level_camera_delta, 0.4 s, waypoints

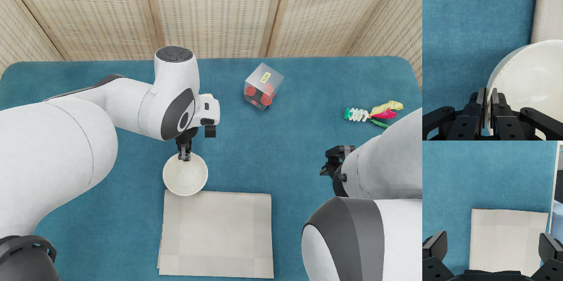R 215 532 105, 1 100 4, 1 4 -100, 85. L -62 770 270, 1 96 -27, 2 -27 -96, 4. Camera 863, 1 93 38, 100 -1 0

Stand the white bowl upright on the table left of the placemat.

L363500452500500500496
